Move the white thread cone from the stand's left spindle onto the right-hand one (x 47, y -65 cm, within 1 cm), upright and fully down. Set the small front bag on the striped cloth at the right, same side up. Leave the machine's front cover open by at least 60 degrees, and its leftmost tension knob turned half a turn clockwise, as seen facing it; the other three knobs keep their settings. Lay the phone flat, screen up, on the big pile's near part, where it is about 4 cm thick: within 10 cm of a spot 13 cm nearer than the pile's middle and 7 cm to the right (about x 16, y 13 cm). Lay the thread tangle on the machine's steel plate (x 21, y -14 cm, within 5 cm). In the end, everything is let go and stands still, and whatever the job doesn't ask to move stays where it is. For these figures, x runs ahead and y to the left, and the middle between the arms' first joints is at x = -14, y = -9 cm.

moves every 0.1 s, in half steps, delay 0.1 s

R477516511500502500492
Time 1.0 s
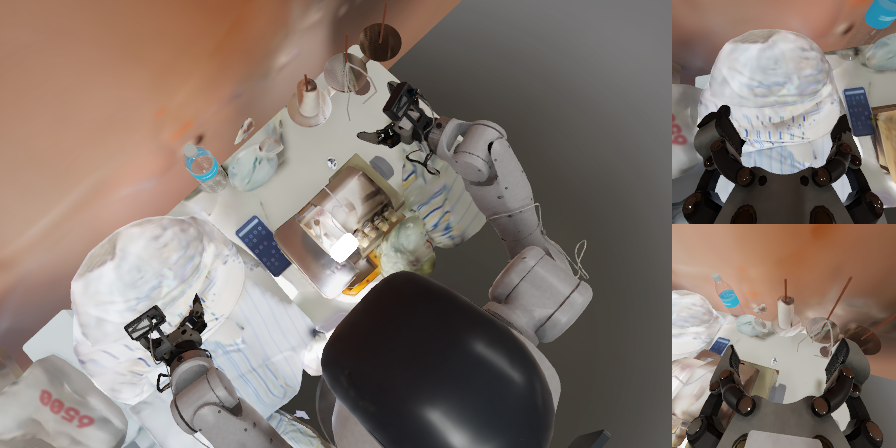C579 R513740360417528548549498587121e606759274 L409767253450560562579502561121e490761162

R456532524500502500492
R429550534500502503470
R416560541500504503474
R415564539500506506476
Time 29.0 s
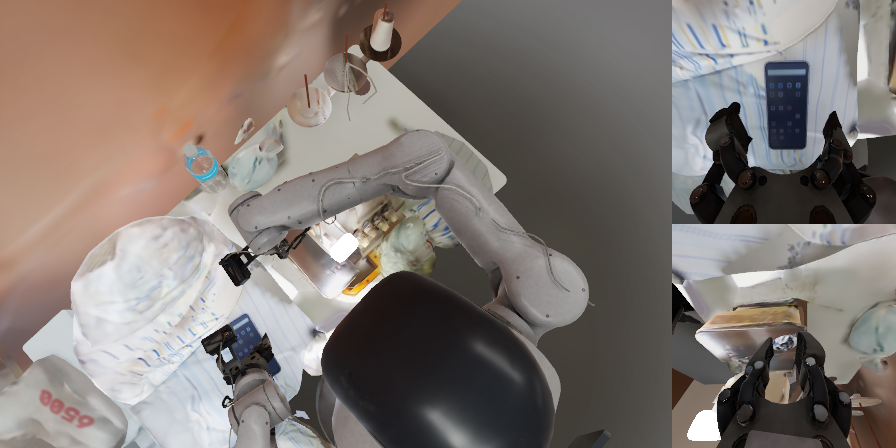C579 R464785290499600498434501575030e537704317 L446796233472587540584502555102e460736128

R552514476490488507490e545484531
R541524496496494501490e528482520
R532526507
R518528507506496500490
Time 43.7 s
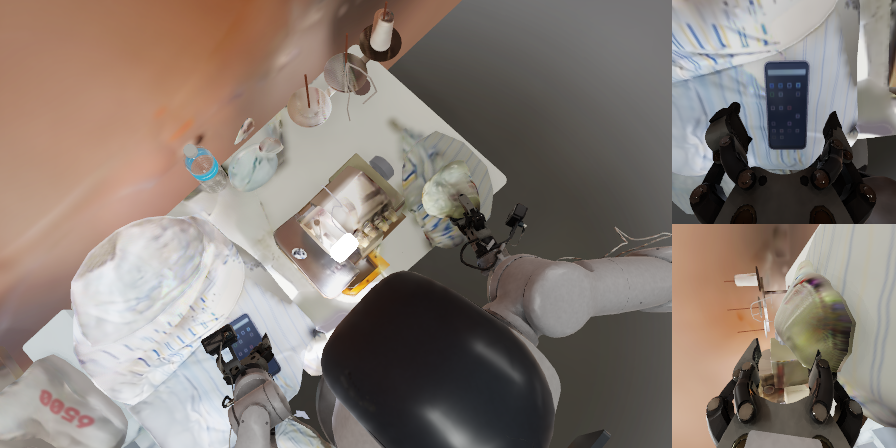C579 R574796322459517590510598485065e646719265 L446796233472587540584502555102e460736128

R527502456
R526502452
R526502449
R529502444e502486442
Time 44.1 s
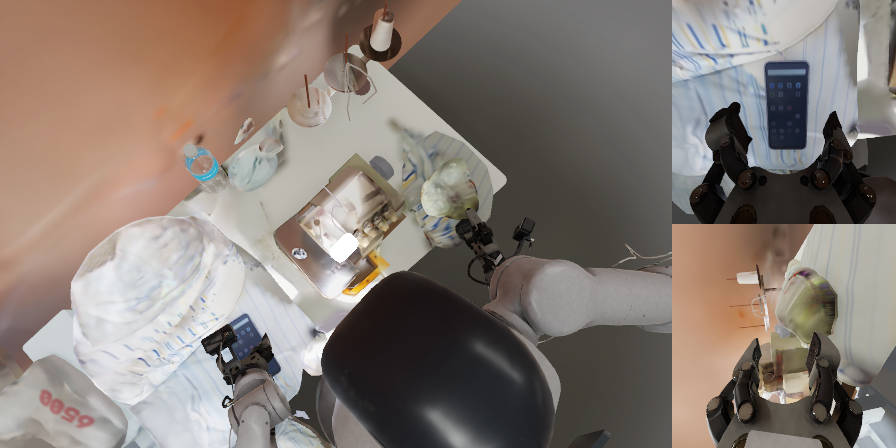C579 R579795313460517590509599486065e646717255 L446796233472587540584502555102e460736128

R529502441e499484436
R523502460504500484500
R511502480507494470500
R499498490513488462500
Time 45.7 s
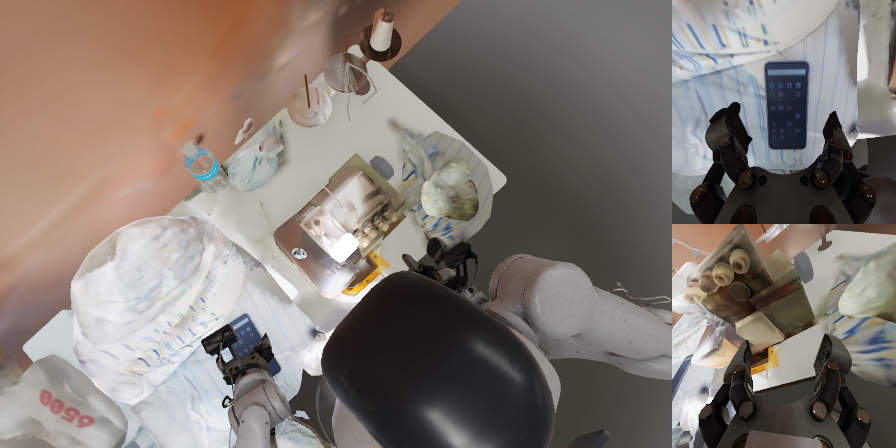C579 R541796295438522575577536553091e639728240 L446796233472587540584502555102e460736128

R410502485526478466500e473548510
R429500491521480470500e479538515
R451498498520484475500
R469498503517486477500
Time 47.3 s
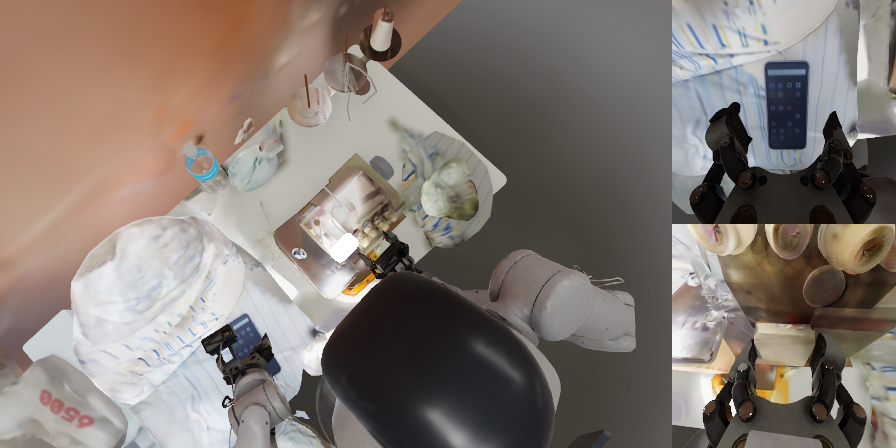C579 R518799299432527568570497571077e630744248 L446796233472587540584502555102e460736128

R499500501500500500490
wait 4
R506496494511500511490
R513494487523500523490
R518496482527500527490
R516498482528502526490
R516500485530502527490
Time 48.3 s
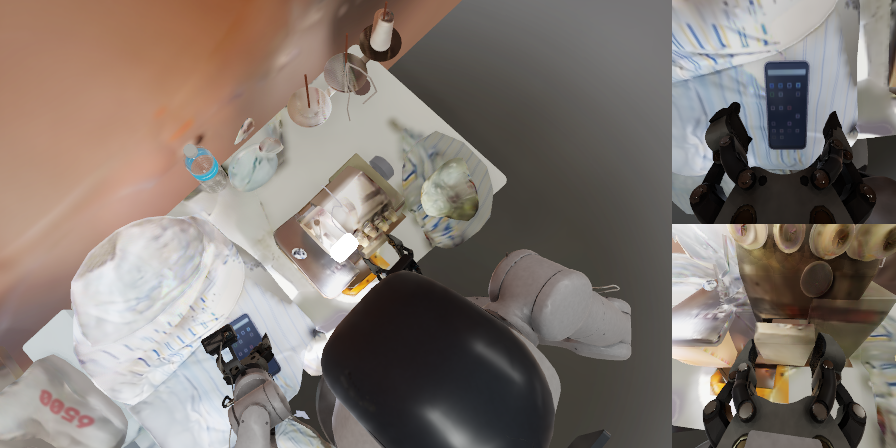C579 R521798295429503570570496571076e626746244 L446796233472587540584502555102e460736128

R516500485528502528490
R513502487525502526490
R510502490524502524490
R504500496514502514517
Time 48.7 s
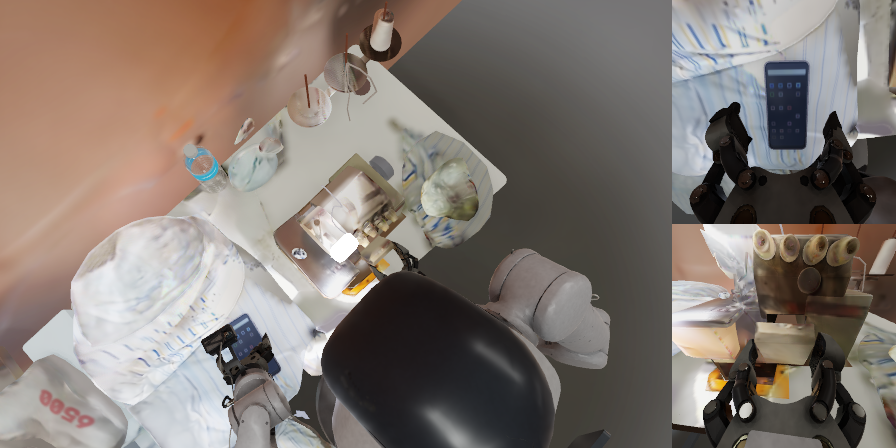C579 R525799291431477568571496571076e620751241 L446796233472587540584502555102e460736128

R499498501504502504517
R497498503500500500513
hold
hold
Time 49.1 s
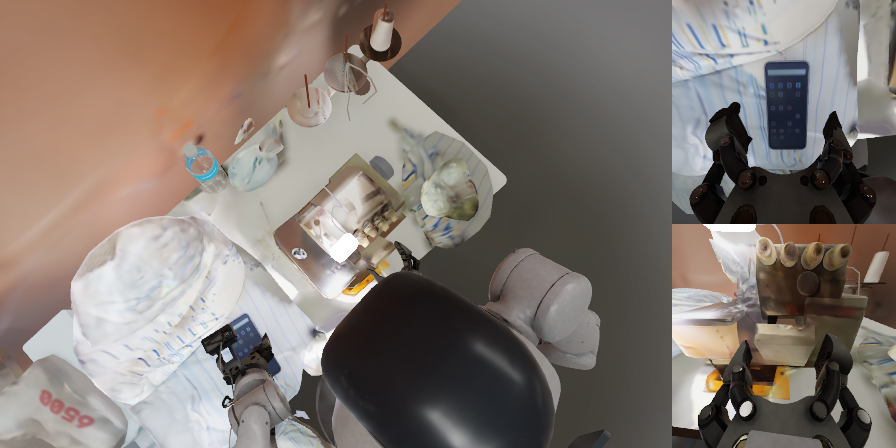C579 R525799292431474568571496570091e618752241 L446796233472587540584502555102e460736128

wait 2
R497484503490500490500
R496472507477500480500
R497460503472500477500
R499458501473498476500
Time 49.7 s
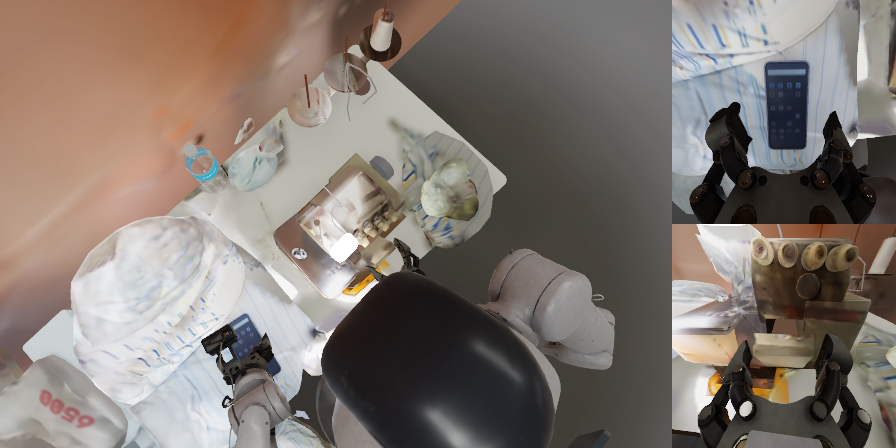C579 R523795293430493571571496570091e625747242 L446796233472587540584502555102e460736128

R499458504475498477500
R499462507475498477500e547450516
R507476524473500476500e539458526
R517488542473500476500
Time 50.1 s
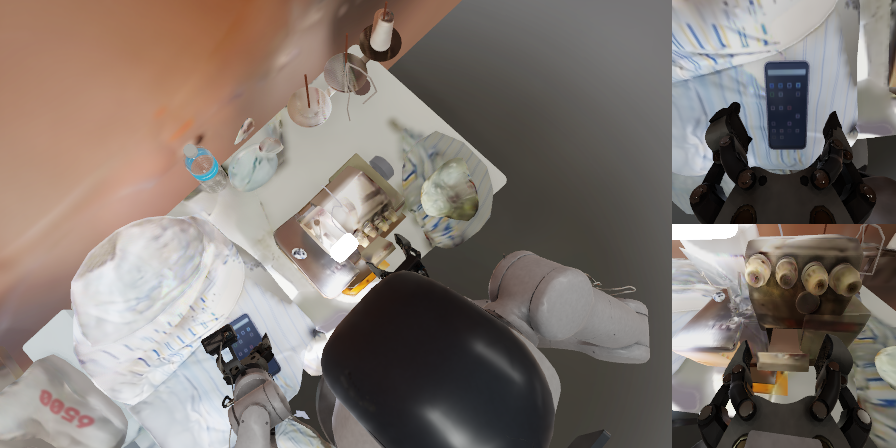C579 R523790296431519569570498571091e634738246 L446796233472587540584502555102e460736128

R513506541480498480500
R508518534489498486500
R520524503493500493500
R533520476
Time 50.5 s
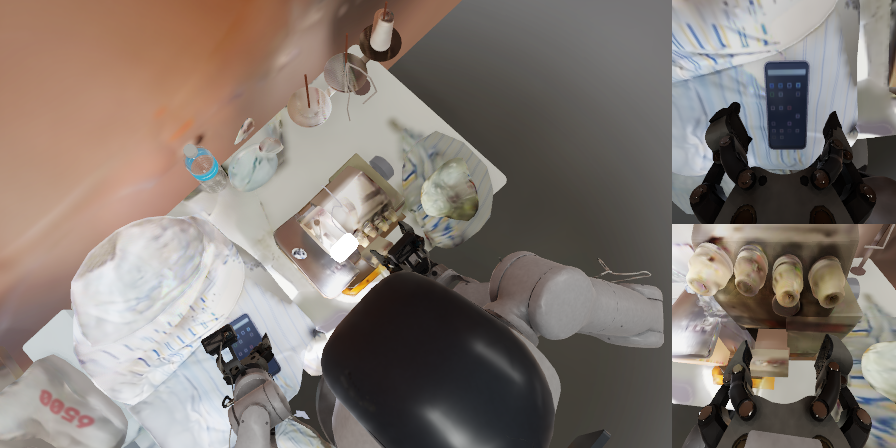C579 R526793302433533566570498572091e638734251 L446796233472587540584502555102e460736128

R543534458
R544542456
R528530472
R521528479
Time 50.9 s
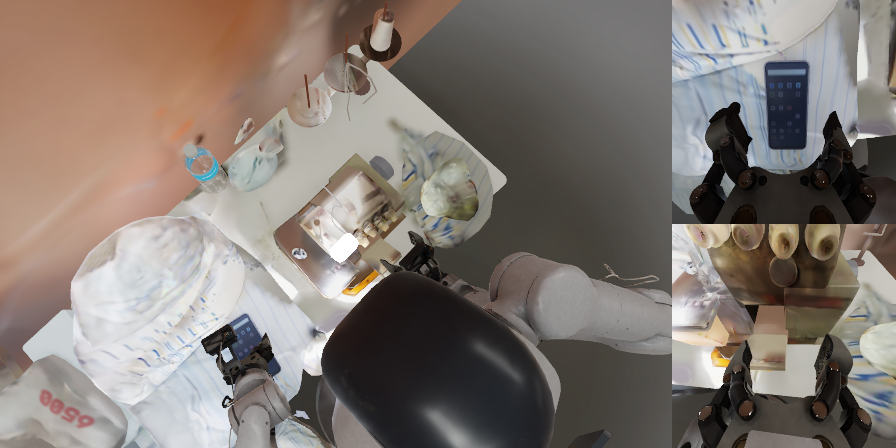C579 R533798295433534566570498572091e640731248 L446796233472587540584502555102e460736128

R520528480
R521532479
R514524486
R511520489
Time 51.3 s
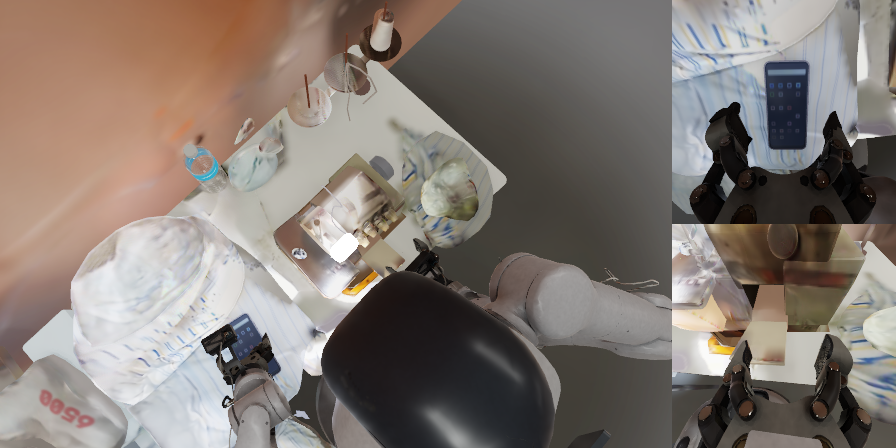C579 R536803292433534566570498572091e640730246 L446796233472587540584502555102e460736128

R510518490
R509516492
R507514493
R506514494
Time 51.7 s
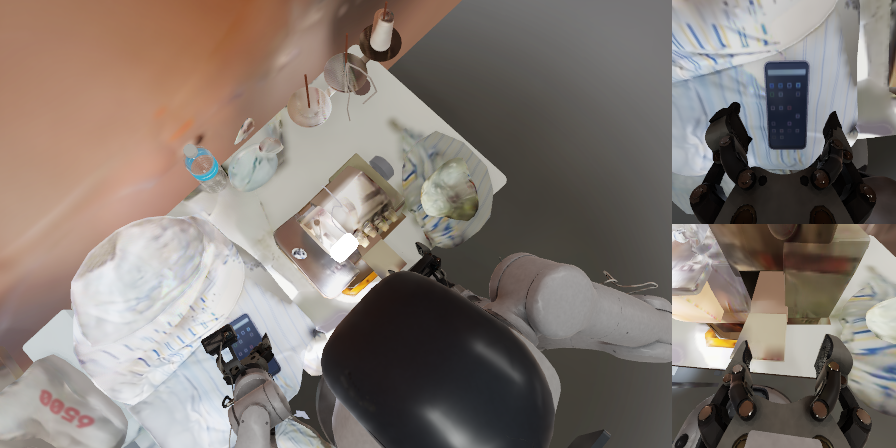C579 R538805291433534566570498572091e639731245 L446796233472587540584502555102e460736128

R506514492
R506514492
R504510496
R501504499
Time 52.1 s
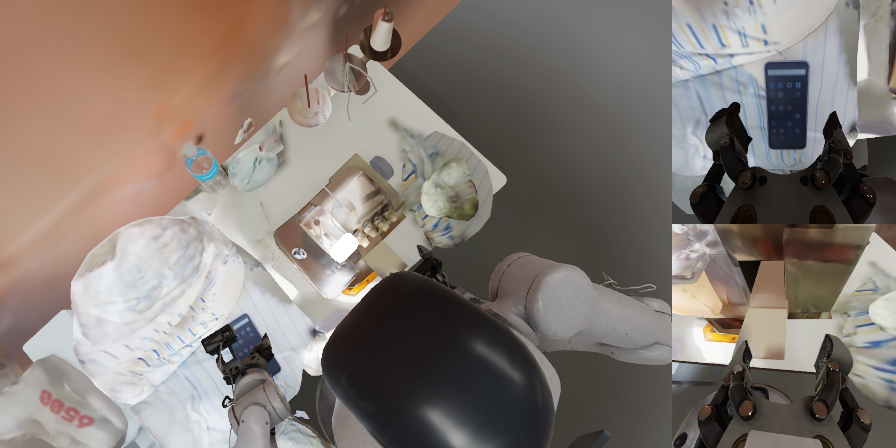C579 R539808289433534566570498572091e639731244 L446796233472587540584502555102e460736128

hold
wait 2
R497496500493502510500
R497490500484504521500
R492476500474508531488
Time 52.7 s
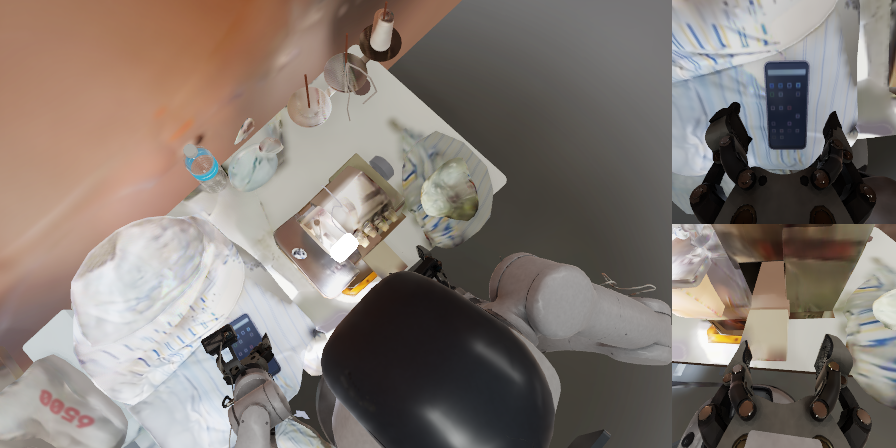C579 R538807289431533565570508571091e639731244 L446796233472587540584502555102e460736128

R484464501470510538488
R473450501470510541477
R467444501469510539484
R466442500469510539478
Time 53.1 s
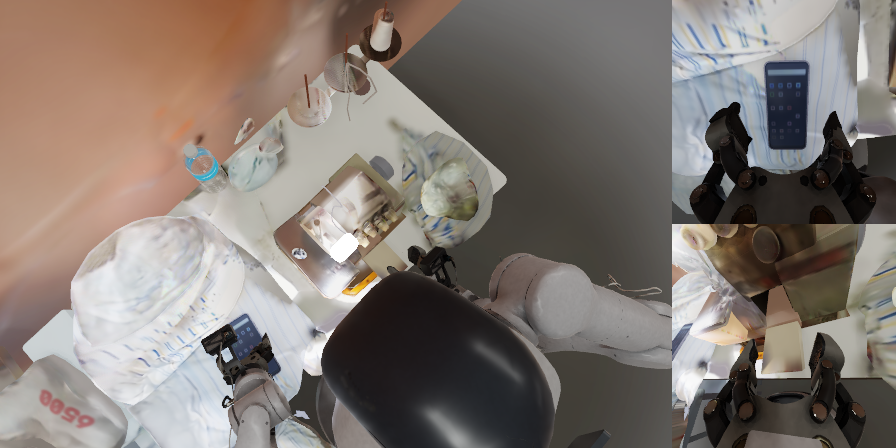C579 R533798289427527563568543560066e639729243 L446796233472587540584502555102e460736128

R469444500469508539486
R473448498467508541480
R475450500469508542487
R476452498470510541483e493500479
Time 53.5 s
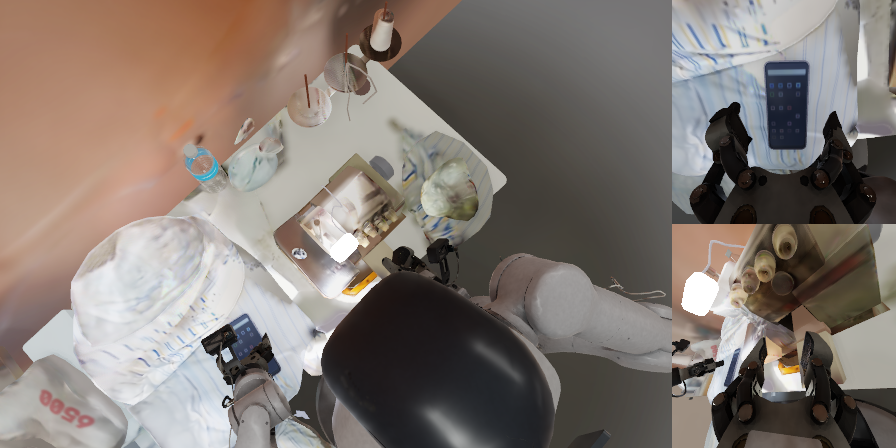C579 R527788289424519562553573543042e639729241 L446796233472587540584502555102e460736128

R477454497470510541489e492502477
R479458499469508539494
R479462499470508538500
R480466500474508537500
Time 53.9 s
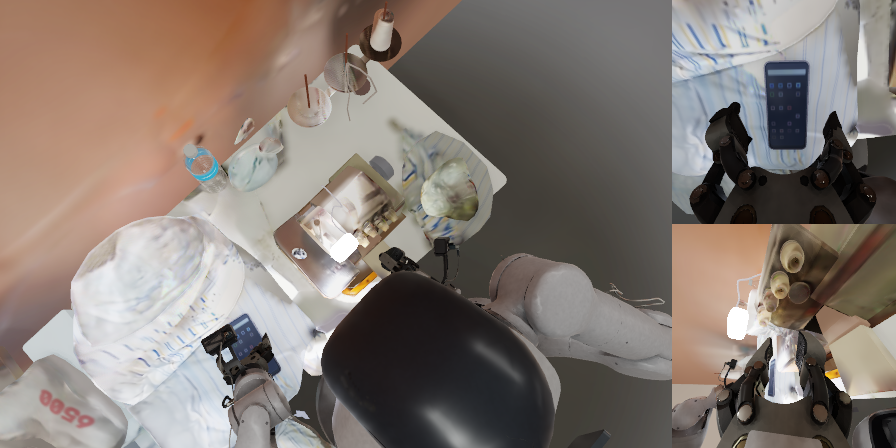C579 R523779289423511563531593521032e638730238 L446796233472587540584502555102e460736128

R482472501476506535500
R483480503477506534500
R486486503479506532500
R489494503483506525500
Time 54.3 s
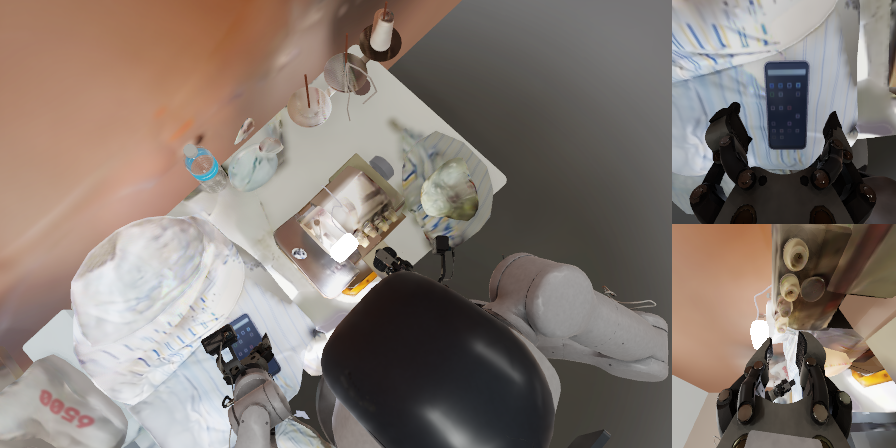C579 R520775289425503566507600504032e636732237 L446796233472587540584502555102e460736128

R492496503487504518500
R496498501493502510500
hold
hold
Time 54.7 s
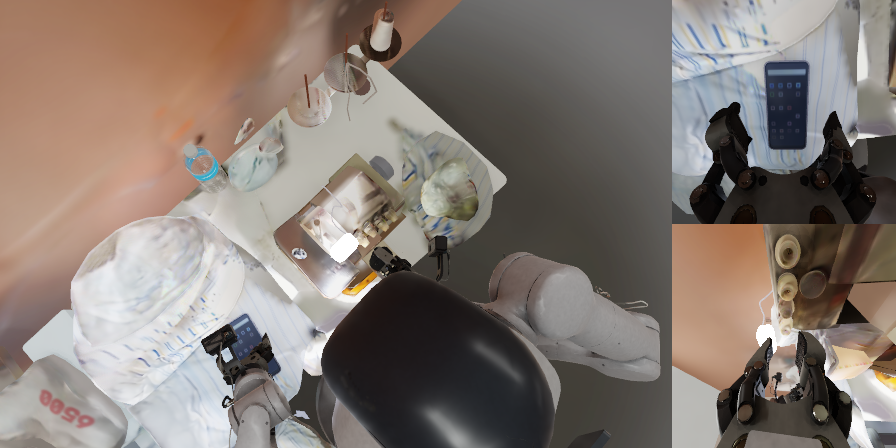C579 R519774289426500567498600498032e634735237 L446796233472587540584502555102e460736128

hold
R493502504
R486502508
R486500511
R491500506
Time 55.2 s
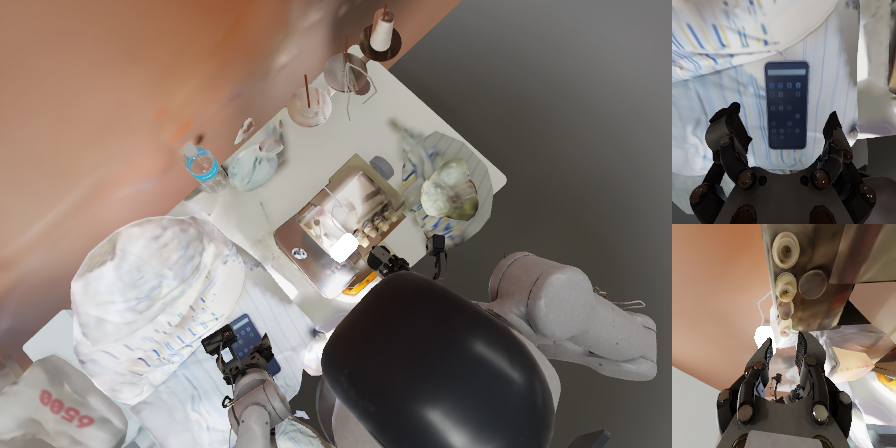C579 R517774291426500567498600498032e633736238 L446796233472587540584502555102e460736128

R491500506
R490500507
R490500510
R490500510
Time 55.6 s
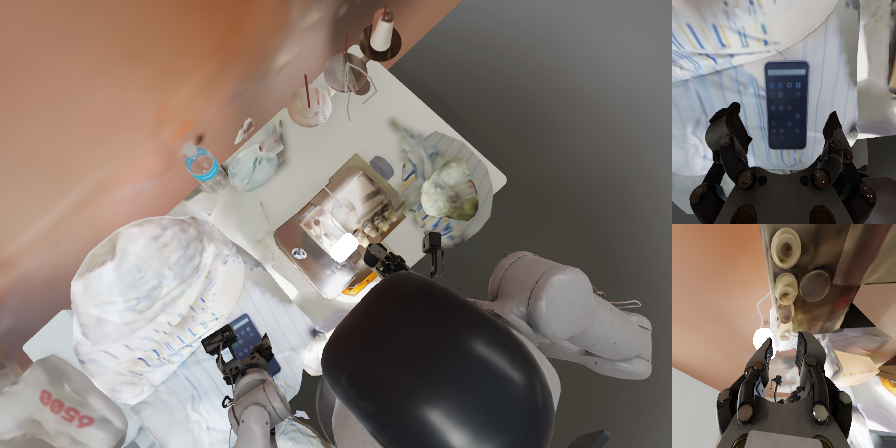C579 R515774292426500567498600498032e632738238 L446796233472587540584502555102e460736128

R494500506500500500477
R497500503500500500477
R500500500500500500486
R500502500500500500493
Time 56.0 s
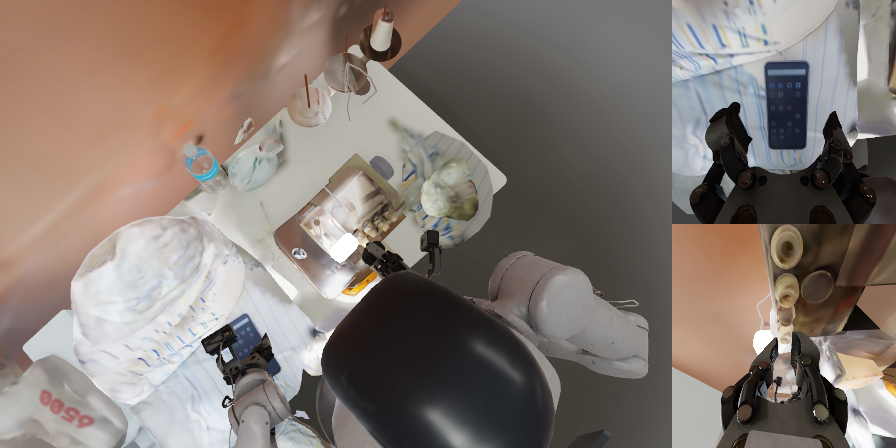C579 R514774293426500567498600498017e632738238 L446796233472587540584502555102e460736128

R500502500500500500492
R500502500500500500492
hold
hold
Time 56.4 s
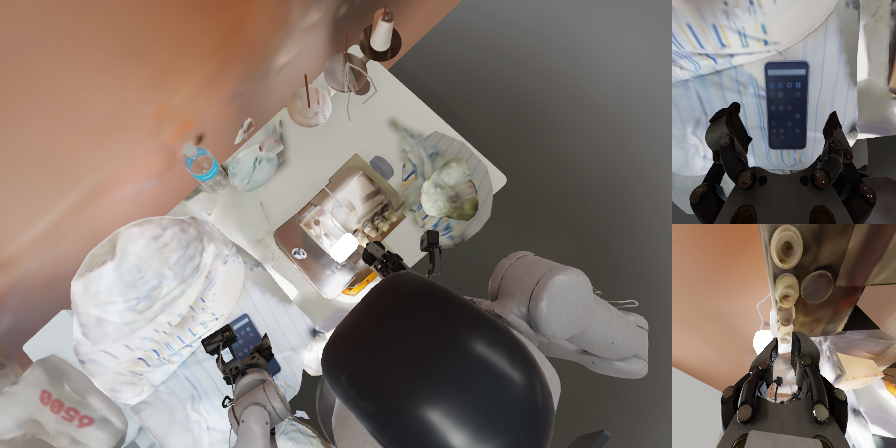C579 R514774293426500567498600498017e632738239 L446796233472587540584502555102e460736128

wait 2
R500500500490500507490
R500500500482500515490
R500500500469498528490
R500500500460498537490
R500500500459500538490
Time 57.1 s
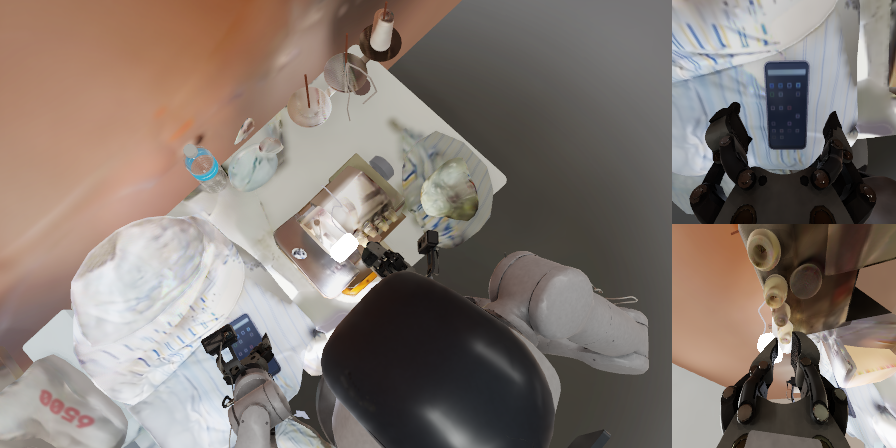C579 R514774292426500567479595476017e632739241 L446796233472587540584502555102e460736128

R500500500460500537490
R500500500462498535490
R500500500463498534490e503502514
R499500501466500531490e500500500
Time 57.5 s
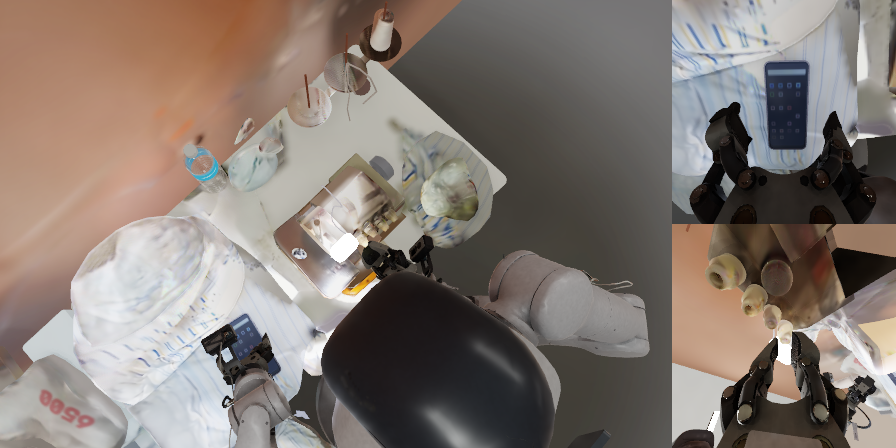C579 R514774292426500567456575450017e633740247 L446796233472587540584502555102e460736128

R499500501467500530490
R500500500469500528490
R500500500470498527490e499498484
R499500501470498527490e496496465
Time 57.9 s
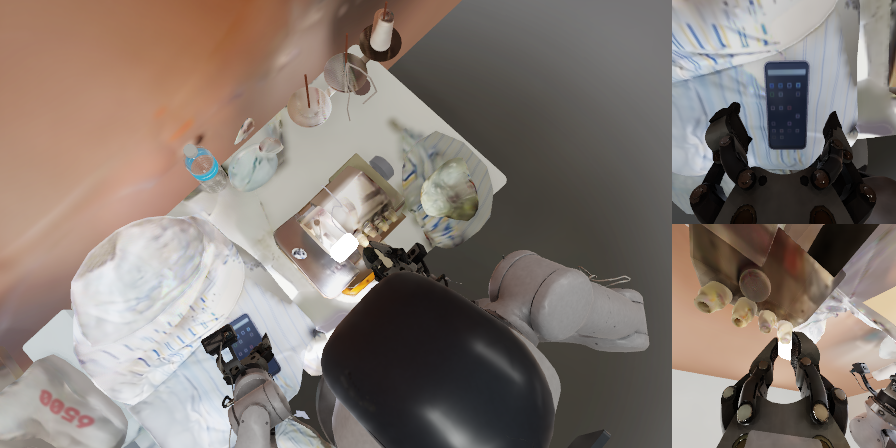C579 R514774292425500567442550435017e633740248 L446796233472587540584502555102e460736128

R499502501470500527490
R500502500467500530490
R499502501465500530490
R499502501460500534490e494496469
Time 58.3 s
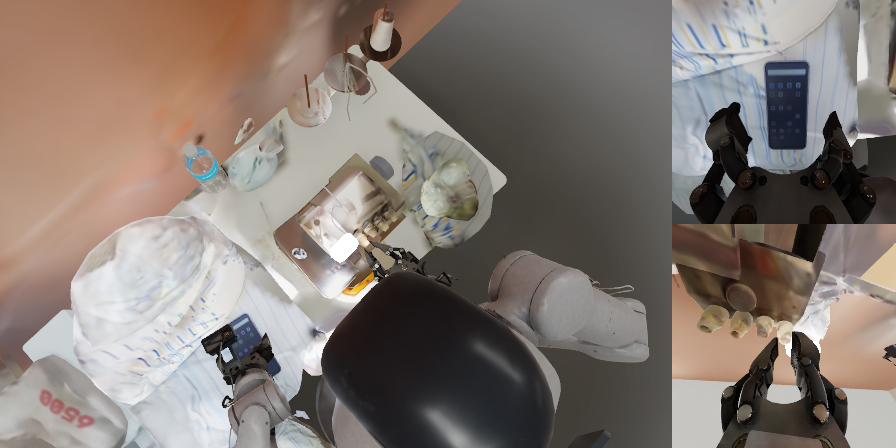C579 R514774292425500567435520427017e633739243 L446796233472587540584502555102e460736128

R500502500455500539490e492496463
R499502501449500545490
R497502500445500549490
R497502500443500551490
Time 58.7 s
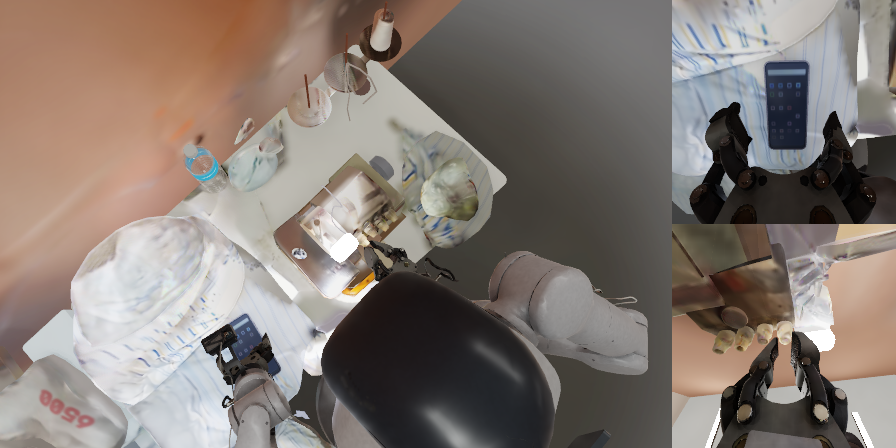C579 R514773292425499567436471429017e632739239 L446796233472587540584502555102e460736128

R497502500442500549490
R497502500443500548490
R499502499445500549490
R499502499445500549490e494496480
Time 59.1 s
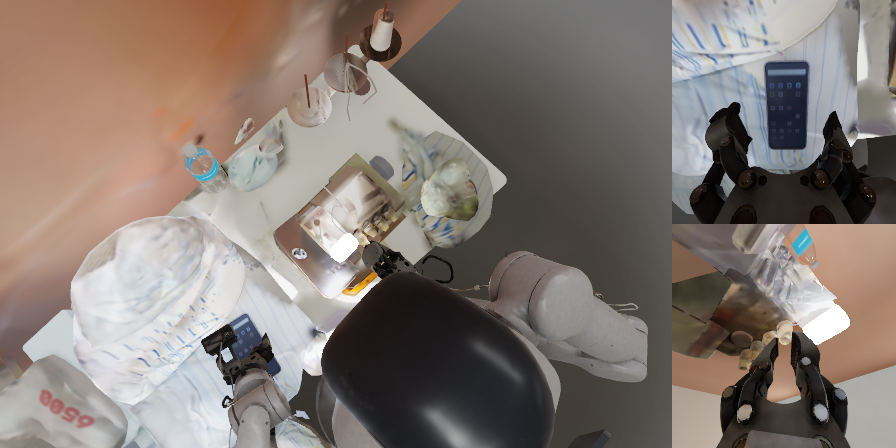C579 R514773292426499567457424452017e631738236 L446796233472587540584502555102e460736128

R497500500445498549490e494496483
R499500499443498551490
R499500499445498549490
R497500500457500537490
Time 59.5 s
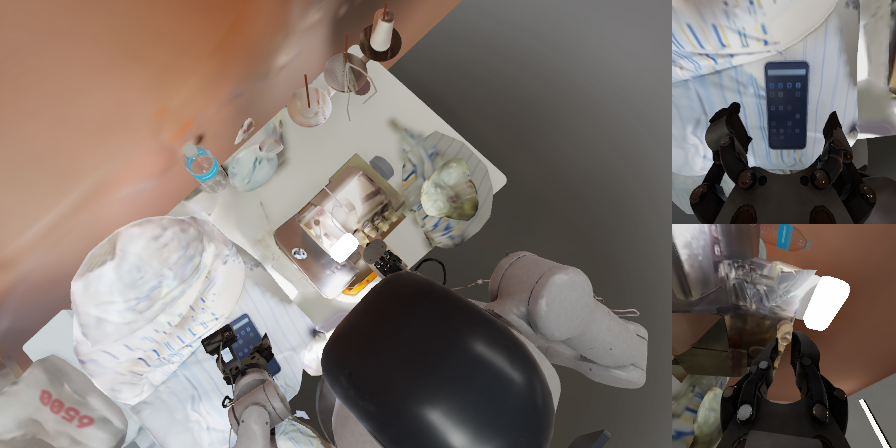C579 R514773292426499567491401490017e630738234 L446796233472587540584502555102e460736128

R496500499472500525490e496498490
R496500499487498513490e494498486
hold
hold
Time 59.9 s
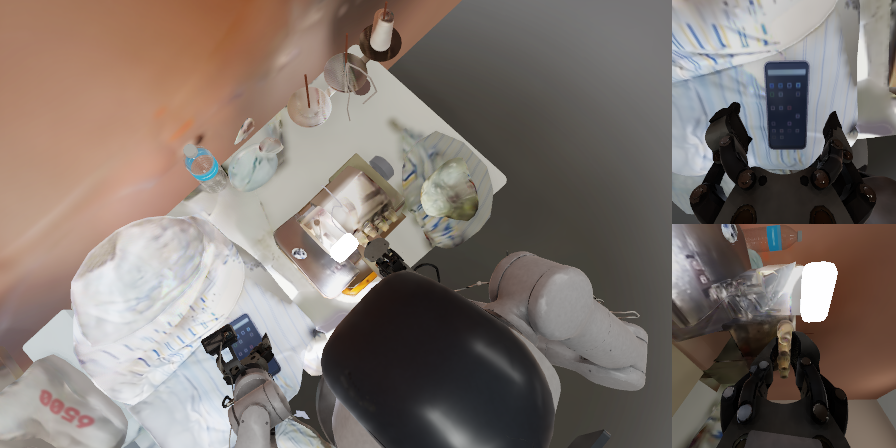C579 R514773292426499567503400502017e630738233 L446796233472587540584502555102e460736128

hold
hold
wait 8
R499500499500498500516
R497500500500498500516
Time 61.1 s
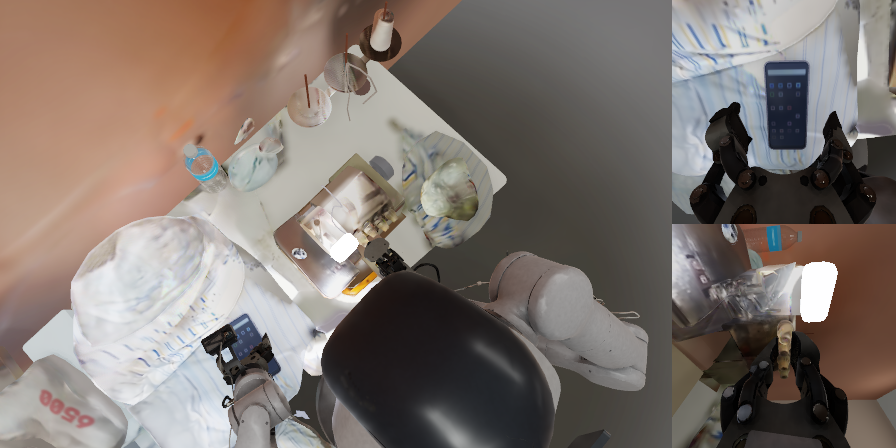C579 R514773292426499567503400502019e630738233 L446796233472587540584502555102e460736128

R499500499500500500512
hold
hold
hold
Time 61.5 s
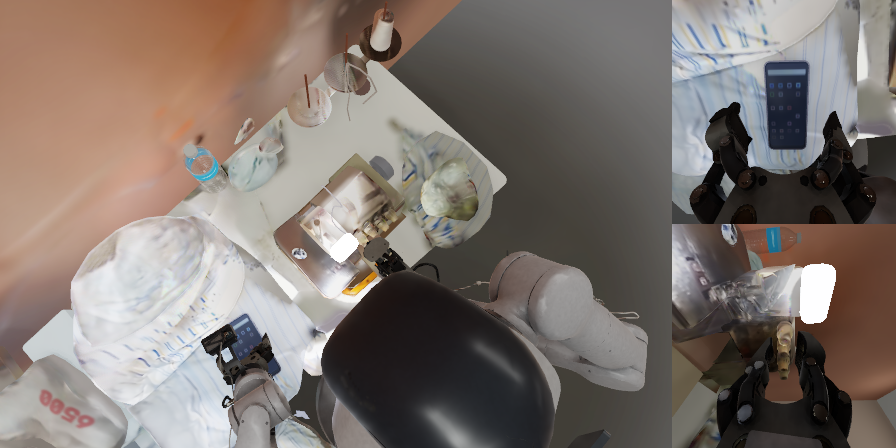C579 R513772292426499567503400502031e631737233 L446796233472587540584502555102e460736128

hold
R516500487
R531500475
R540502466
R540502466
R524502479
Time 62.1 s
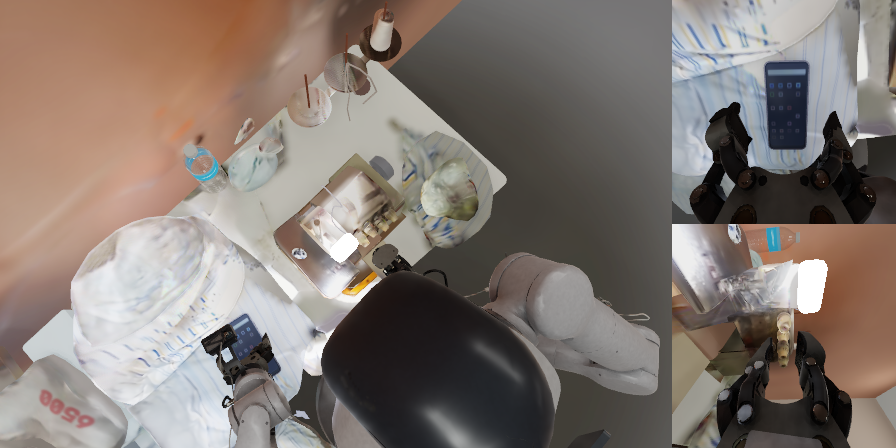C579 R520772287426499567503400502031e633733232 L446796233472587540584502555102e460736128

R509502492
hold
hold
hold
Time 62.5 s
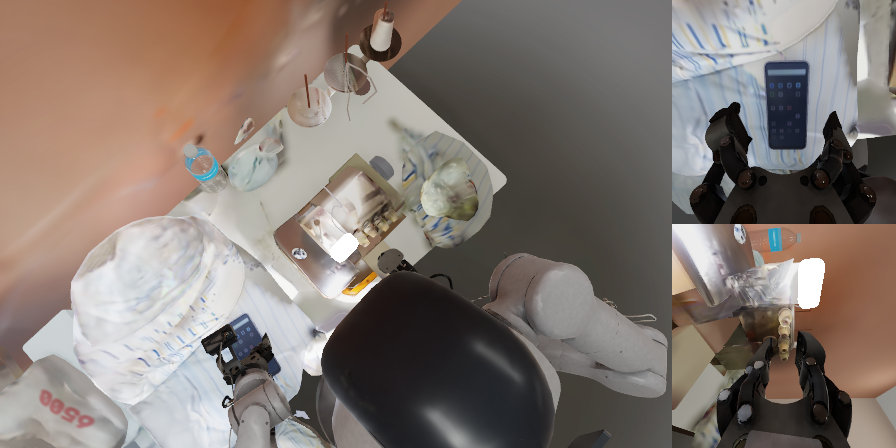C579 R521773286426499567503400502031e634731231 L446796233472587540584502555102e460736128

hold
hold
hold
hold
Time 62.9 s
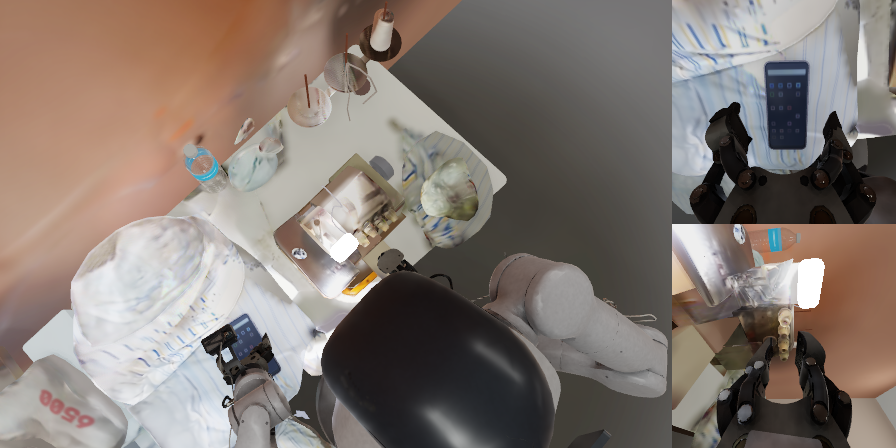C579 R521773286426499567503400502031e634731231 L446796233472587540584502555102e460736128

hold
hold
hold
hold
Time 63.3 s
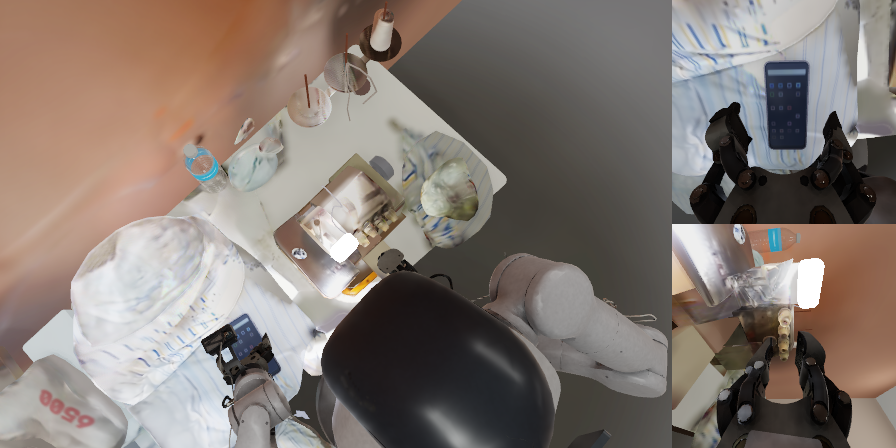C579 R521773285426499567503400502031e634731231 L446796233472587540584502555102e460736128

hold
hold
hold
hold
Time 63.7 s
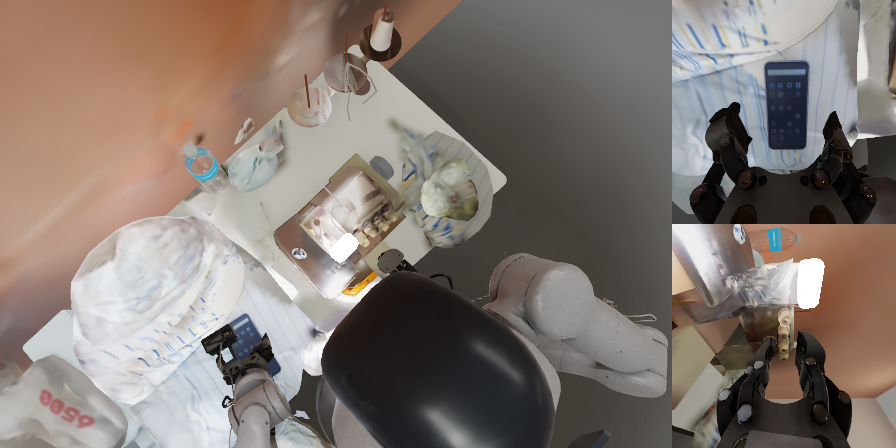C579 R521773285426499567503400502031e634731231 L446796233472587540584502555102e460736128

done
